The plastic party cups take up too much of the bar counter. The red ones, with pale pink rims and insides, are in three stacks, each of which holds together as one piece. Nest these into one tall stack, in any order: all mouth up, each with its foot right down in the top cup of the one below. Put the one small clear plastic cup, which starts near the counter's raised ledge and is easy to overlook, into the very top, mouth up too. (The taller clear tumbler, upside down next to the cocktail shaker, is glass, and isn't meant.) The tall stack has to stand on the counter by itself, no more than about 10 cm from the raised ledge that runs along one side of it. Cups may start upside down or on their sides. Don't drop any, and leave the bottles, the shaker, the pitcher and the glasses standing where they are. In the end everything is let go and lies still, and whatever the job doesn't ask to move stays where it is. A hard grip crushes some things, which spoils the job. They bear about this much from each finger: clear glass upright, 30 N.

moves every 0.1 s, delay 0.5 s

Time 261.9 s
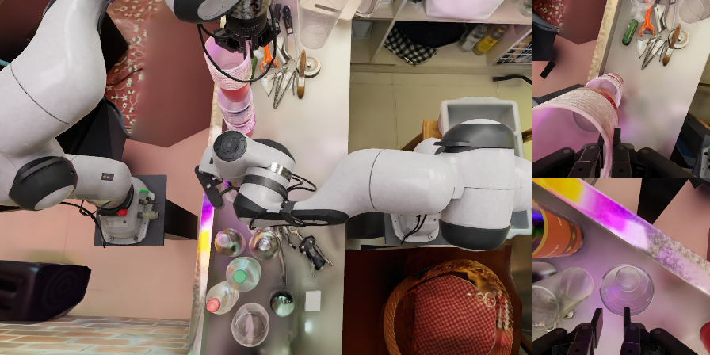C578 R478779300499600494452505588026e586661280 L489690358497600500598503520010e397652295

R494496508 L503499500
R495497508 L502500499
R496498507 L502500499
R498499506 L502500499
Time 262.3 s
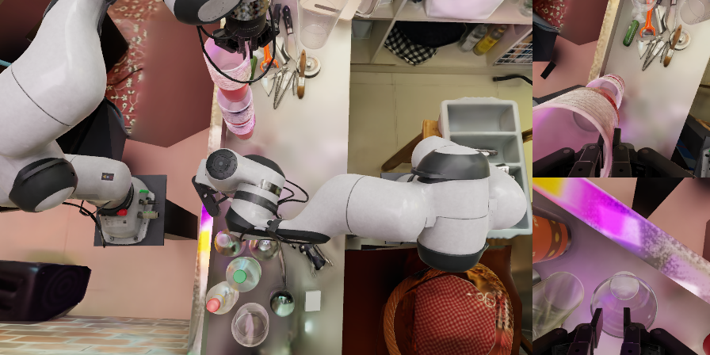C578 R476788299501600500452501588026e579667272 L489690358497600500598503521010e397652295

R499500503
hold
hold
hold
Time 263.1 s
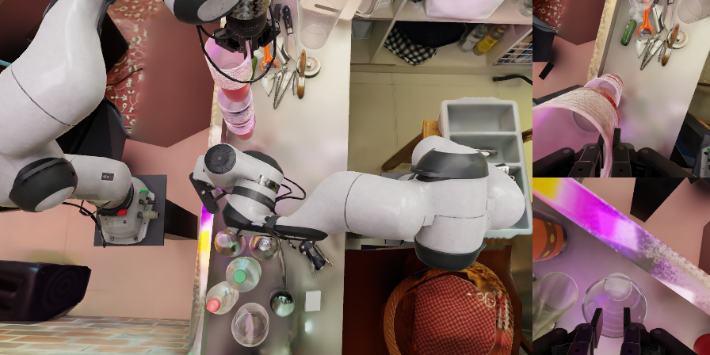C578 R474786301500600499449500586026e578668272 L489690358498600500598502519010e396652295

hold
hold
hold
hold
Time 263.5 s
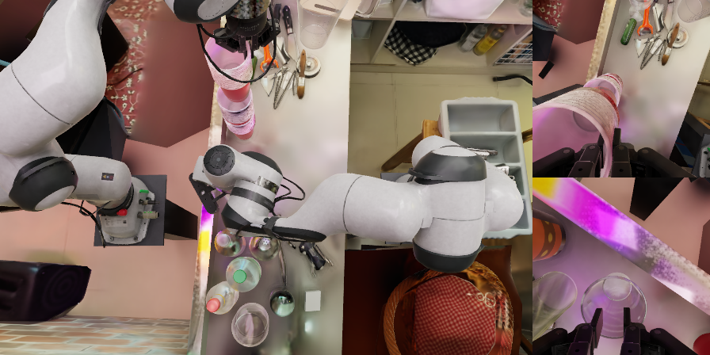C578 R474787302500600500449500586026e578668271 L489690358498600499598502519010e397652295

hold
hold
R502505500 L500501500
R503510500 L499504500
R503521501 L497515501501500500490
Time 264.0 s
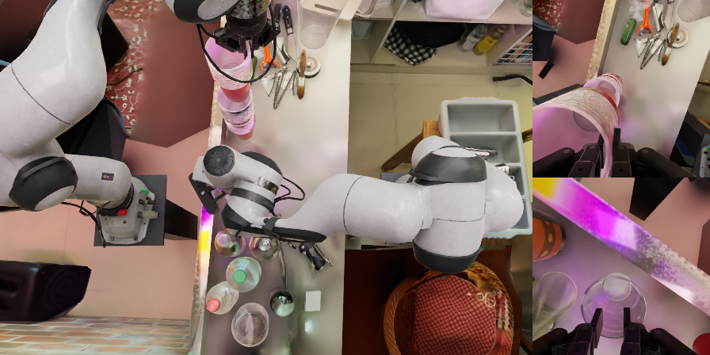C578 R474787301500600500449500586026e578668271 L489690358498600499598502519010e396652295

R504531502 L496526502
R503533503 L495543501502500500490
R501530505 L492556500
R499521506502500501519 L490559499503499501490
R498512505501500501519 L484565496502498504490
R498506503500499502518 L482574497501498506490
R497503502499499502505 L480581497499499507490
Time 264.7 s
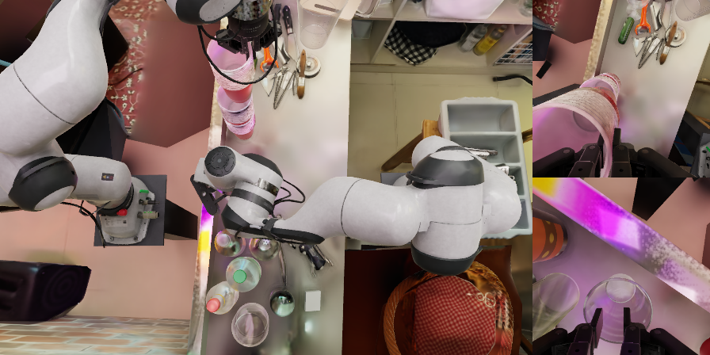C578 R475791300501600499450501587026e577670270 L491694359499600498598501518010e396652294

R497505501 L478584496497499509490
R498508501 L475586495495499510490
R499513501 L474586494494499511490
R499516501 L472586493493499511490
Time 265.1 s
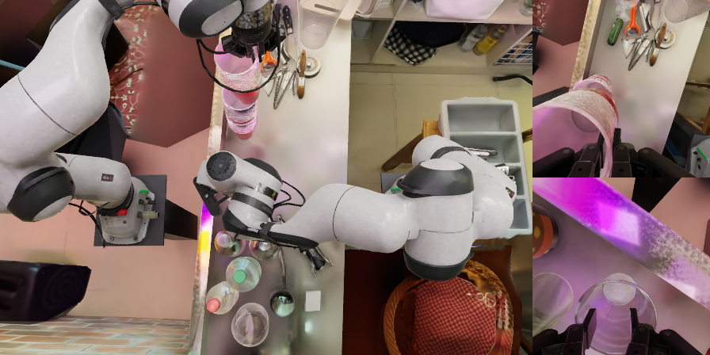C578 R476796301502600501450500587045e574672268 L494696359506600504598494519011e395652290

R500517502 L471585491493499512490
R500517502 L470585490493499512490
R500512502 L476568492495499509490
R500509502 L487532496499500504490
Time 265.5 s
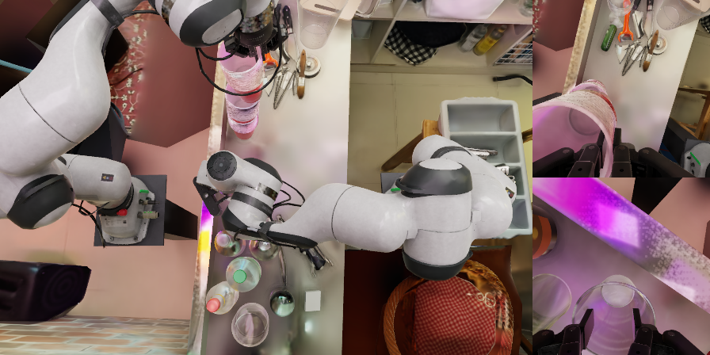C578 R475797301501600500450500586045e574673268 L496697360508599507598491519011e395653288

R501508501 L494510498
R501508501 L496504498
R501508501 L496504498
R501508501 L496504498
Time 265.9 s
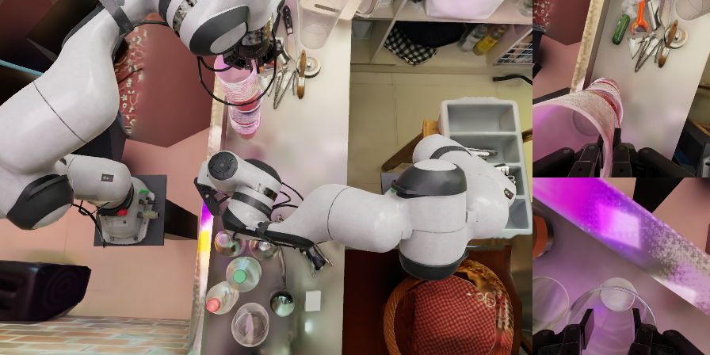C578 R475800301501600500450500586045e573674268 L490716359499600500598501520011e395653287

R501507501 L496504498
R502507500 L496503499
R502507500 L497502500
R502507500 L498500501
R502506500 L499499501
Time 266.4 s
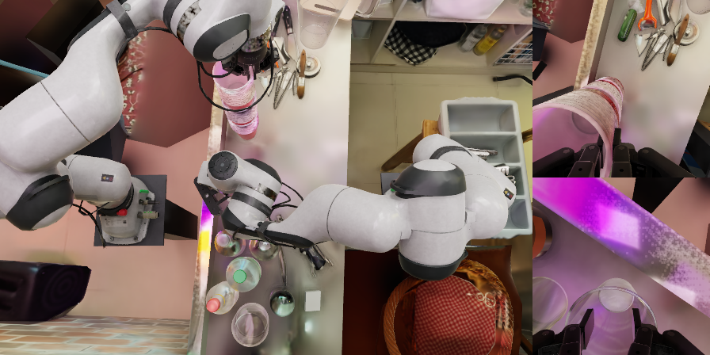C578 R475800301500600500450500586045e572674268 L489717359499600500598501519011e395653287

R502506500 L499498502
R502506500 L500498502
R502506500 L500498502
R502506500 L500498502
